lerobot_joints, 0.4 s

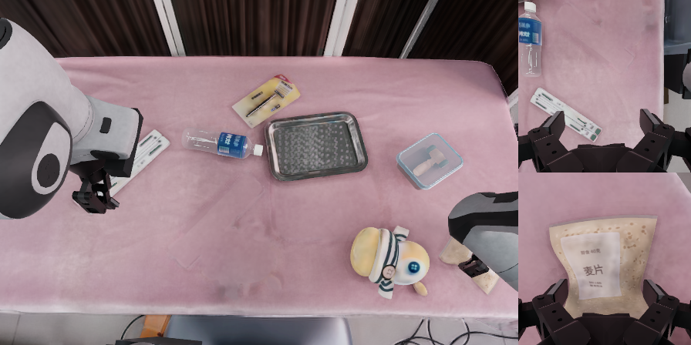R joints -19 12 -13 -155 12 166 41, 331 -479 21, 0 0 -100, -78 63 0, 85. L joints 1 -41 1 -153 0 113 45, 334 262 313, 2 0 -100, -100 -2 -2, 85. Camera 126 -7 868, 40 5 -92, 9 -100 -2
{"right_j1.pos": -18.8, "right_j2.pos": 12.4, "right_j3.pos": -13.3, "right_j4.pos": -154.6, "right_j5.pos": 11.7, "right_j6.pos": 166.5, "right_j7.pos": 41.0, "right_grip.pos": 100, "left_j1.pos": 1.0, "left_j2.pos": -41.3, "left_j3.pos": 0.8, "left_j4.pos": -153.1, "left_j5.pos": 0.3, "left_j6.pos": 113.2, "left_j7.pos": 45.4, "left_grip.pos": 100}

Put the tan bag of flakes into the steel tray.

{"right_j1.pos": -21.2, "right_j2.pos": 14.2, "right_j3.pos": -10.6, "right_j4.pos": -153.9, "right_j5.pos": 13.1, "right_j6.pos": 167.6, "right_j7.pos": 39.9, "right_grip.pos": 100, "left_j1.pos": 1.0, "left_j2.pos": -41.3, "left_j3.pos": 0.8, "left_j4.pos": -153.1, "left_j5.pos": 0.3, "left_j6.pos": 113.2, "left_j7.pos": 45.4, "left_grip.pos": 100}
